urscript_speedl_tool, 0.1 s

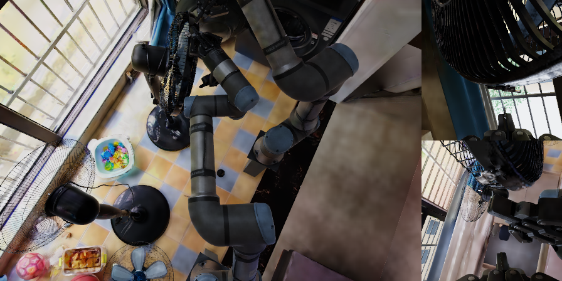R -40 728 587, -59 33 -73, 80 27 -53, 0. L -57 789 591, -56 3 83, -81 -24 -53, 4. Camera 1929, 0 97 26, 100 0 0

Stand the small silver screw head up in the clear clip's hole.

speedl(in_tool([0.000, 0.000, 0.000, 0.00, 0.00, 0.00]), a=5) # right
rq_move(255) # right
speedl(in_tool([0.007, 0.003, 0.006, 0.00, 0.00, 0.00]), a=5) # left
rq_move(254) # left
